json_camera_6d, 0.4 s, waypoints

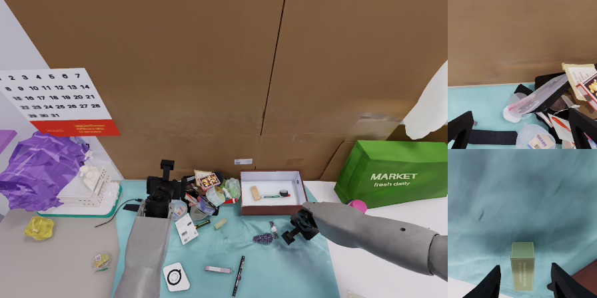R 330 338 926, 15 55 82, -54 -65 54, 46. L -205 119 836, -7 -23 97, 99 11 10, 89. Base. Camera 968, -1 -63 -77
{"right": {"position": [0.330, 0.338, 0.926], "rotation": [-0.828, 0.526, -0.196, -0.540, -0.649, 0.536], "gripper": 0.046}, "left": {"position": [-0.205, 0.119, 0.836], "rotation": [0.132, -0.967, -0.218, 0.989, 0.113, 0.097], "gripper": 0.089}, "base": [0.000, 0.000, 0.000]}

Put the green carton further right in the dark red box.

{"right": {"position": [0.335, 0.345, 0.939], "rotation": [-0.824, 0.533, -0.192, -0.543, -0.647, 0.535], "gripper": 0.001}, "left": {"position": [-0.205, 0.119, 0.836], "rotation": [0.132, -0.967, -0.219, 0.989, 0.113, 0.098], "gripper": 0.090}, "base": [0.000, 0.000, 0.000]}
